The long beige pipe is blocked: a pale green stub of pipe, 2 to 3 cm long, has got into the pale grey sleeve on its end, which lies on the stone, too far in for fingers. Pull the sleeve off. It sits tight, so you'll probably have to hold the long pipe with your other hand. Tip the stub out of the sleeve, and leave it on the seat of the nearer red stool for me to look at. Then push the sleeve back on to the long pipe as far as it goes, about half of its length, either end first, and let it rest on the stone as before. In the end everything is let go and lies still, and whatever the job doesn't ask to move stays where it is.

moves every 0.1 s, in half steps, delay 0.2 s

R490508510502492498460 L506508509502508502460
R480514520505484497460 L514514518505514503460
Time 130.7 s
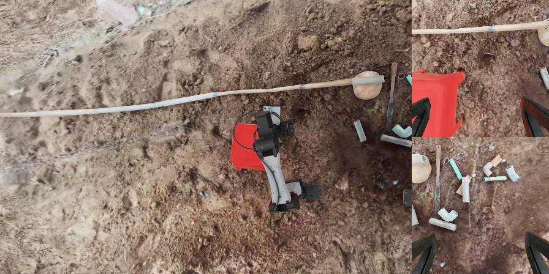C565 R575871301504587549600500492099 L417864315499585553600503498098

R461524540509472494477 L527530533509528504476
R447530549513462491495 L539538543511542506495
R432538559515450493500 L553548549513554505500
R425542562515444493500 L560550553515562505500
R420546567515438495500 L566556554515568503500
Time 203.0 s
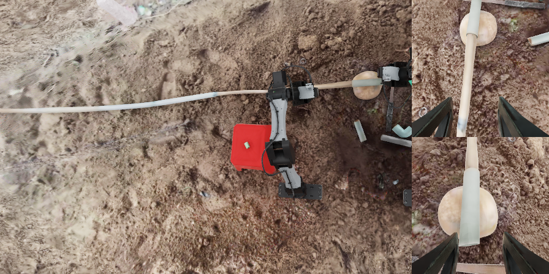C565 R522927369428567517505481598050 L448902353567571522510521403049

R500504500
R500504500
R500504500
R500504500
hold
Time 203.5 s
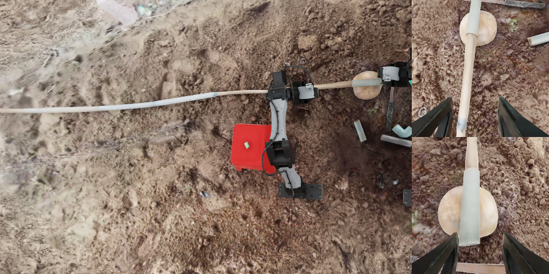C565 R522927369428567517505481598050 L448902353567571522510520403049

hold
hold
hold
hold
hold
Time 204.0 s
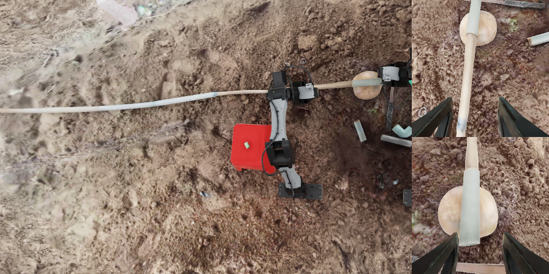C565 R522927369428567517505481598050 L448902353567571522510520403049

done
